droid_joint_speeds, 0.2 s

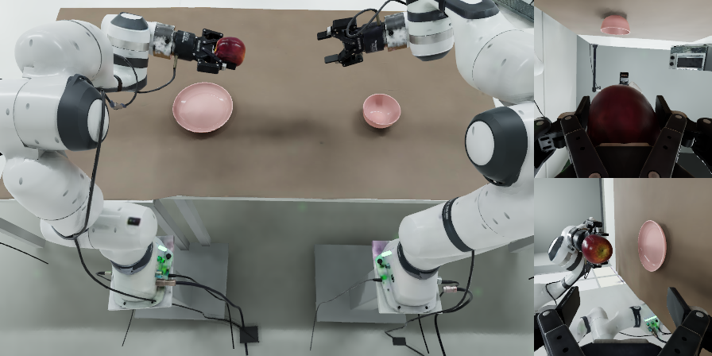R joints 8 -5 -1 -129 77 109 -30, 497 -115 263, 2 94 -33, -1 -33 -94, 87. L joints -7 0 -2 -129 -81 101 -56, 494 122 232, -2 -97 -25, 100 -1 -6, 70. Camera -253 24 1045, 42 0 -91, 2 -100 0

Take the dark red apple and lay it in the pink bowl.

[0.20, 0.39, 0.09, -0.06, 0.96, -0.18, -0.64, 0.00, -0.11, 0.35, -0.10, 0.13, -0.44, -0.27, 0.38, 0.65]
